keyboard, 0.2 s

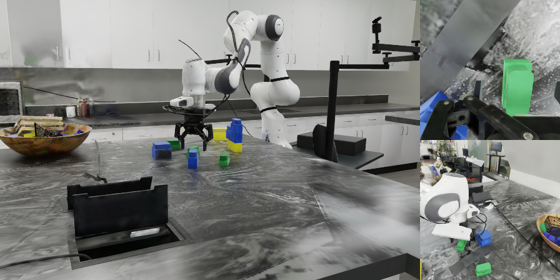R -62 301 1392, -1 100 -1, 95 0 -32, 88. Camera 325, 0 18 98, 100 -1 0

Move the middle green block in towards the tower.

> x40
